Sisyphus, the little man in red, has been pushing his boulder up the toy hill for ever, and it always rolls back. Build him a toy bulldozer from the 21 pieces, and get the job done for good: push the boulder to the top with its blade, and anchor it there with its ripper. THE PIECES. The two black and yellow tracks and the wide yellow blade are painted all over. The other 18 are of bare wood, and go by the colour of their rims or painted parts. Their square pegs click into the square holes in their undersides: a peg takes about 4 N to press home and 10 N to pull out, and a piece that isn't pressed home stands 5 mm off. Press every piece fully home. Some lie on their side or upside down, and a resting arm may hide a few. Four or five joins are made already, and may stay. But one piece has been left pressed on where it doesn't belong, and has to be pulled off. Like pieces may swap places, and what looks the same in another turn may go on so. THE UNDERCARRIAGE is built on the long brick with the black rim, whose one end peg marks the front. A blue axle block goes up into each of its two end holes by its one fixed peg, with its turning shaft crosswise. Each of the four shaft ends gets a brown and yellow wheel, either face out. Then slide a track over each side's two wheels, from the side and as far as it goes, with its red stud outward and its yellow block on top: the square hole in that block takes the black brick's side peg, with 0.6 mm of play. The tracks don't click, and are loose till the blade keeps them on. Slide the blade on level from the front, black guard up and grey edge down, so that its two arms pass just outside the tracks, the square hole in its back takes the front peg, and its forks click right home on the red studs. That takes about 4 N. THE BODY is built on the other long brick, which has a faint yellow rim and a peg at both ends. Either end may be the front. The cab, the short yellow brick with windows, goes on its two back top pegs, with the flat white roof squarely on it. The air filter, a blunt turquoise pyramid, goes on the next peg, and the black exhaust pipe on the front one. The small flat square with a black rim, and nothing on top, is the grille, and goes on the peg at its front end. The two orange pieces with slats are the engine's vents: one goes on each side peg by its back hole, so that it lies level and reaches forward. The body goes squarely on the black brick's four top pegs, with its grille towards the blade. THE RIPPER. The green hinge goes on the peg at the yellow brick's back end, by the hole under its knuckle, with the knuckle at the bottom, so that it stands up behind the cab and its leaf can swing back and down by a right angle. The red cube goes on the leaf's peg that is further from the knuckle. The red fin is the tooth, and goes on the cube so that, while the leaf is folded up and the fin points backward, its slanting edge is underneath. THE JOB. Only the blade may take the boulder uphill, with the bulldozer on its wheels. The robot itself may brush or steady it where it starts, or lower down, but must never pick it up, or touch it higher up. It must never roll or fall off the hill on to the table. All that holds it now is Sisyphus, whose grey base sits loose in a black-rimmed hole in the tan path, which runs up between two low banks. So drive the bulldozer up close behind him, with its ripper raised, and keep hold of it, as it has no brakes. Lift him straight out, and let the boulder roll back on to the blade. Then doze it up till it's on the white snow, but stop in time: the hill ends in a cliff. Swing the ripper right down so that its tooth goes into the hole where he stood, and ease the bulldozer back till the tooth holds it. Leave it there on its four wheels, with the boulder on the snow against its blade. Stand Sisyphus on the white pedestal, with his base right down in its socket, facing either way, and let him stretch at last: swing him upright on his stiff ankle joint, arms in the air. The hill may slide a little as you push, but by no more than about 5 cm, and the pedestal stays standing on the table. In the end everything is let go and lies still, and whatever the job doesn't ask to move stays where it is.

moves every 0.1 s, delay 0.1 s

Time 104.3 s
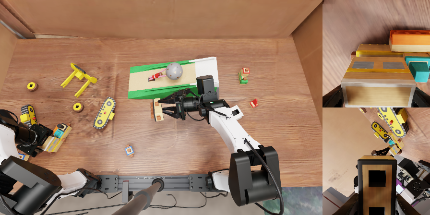C571 R495666312403524501517571432031 L378693281500600500545500589063

L501504502
L502504500
L502504500
L501504500
L501504500
L501504500
L501504500
L501504500
L501504500
L501504500
L501504500
L501503499
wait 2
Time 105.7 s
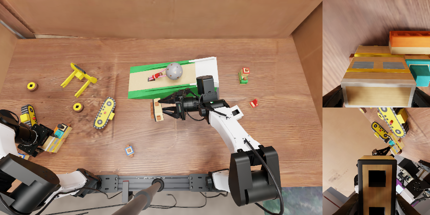C571 R495666312403524501517571432031 L378694281501600499545500589063

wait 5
L502502498499500500490
L504505497498500499490
L506508495498500497490
L508511493497500496490
L510514492496499495490
L512517491495499494490
L514519489496499495490
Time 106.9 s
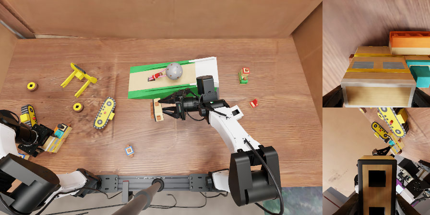C571 R495666312403524501517571432031 L378695281501600499545500590063

L515521488497499495490
L514519488497500492490
L513519488495500488490
L513519490492500488490
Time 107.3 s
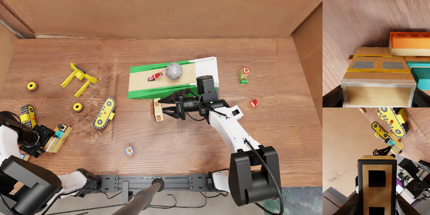C571 R495666312403524501517571432031 L379696281500600501544499590063

L512518492490500488490
L514518491491500492490
L515519491492500496490
L514519489493500495490
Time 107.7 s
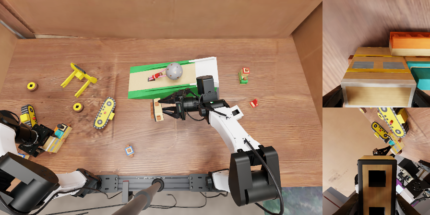C571 R495666312403524501517571432031 L378696281502600499544500590063

L514519488494500493490
L507511494497500496490
L501503499500500499490
L500500500501500500490
L500498501
hold
L499498501
L499498502
L499498502
L499498502
L499498502
L499499502
L499498502
L499499502
L499499502
L499498502
L499499502
L499499502
L499499502501500501514
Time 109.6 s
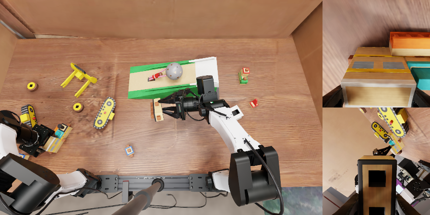C571 R495666312403524501517571432031 L379696281501600499544500590063

L499498502501500501514
L499499501501500501512
hold
hold
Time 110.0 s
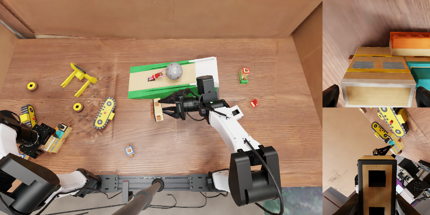C571 R495666312403524501517571432031 L379696281501600499544500590075

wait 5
R497501498 L498492503502500502500
R493502497499498501490 L495486505503500503500
R488506493497496502490 L495481505503500503500
R483510488495493502490 L494477506503500503500
R481514486492492502490 L493472507503500503500
